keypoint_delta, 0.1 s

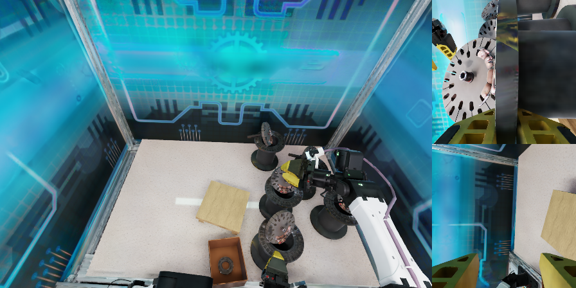R 240 560 394, -85 30 44, 35 94 4, 46. L 202 723 180, 28 1 96, -6 100 1, 13. Camera 895, 1 73 68, 100 -1 0

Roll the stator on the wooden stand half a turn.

R500500500498496500501504500 L499510498504485500501511500
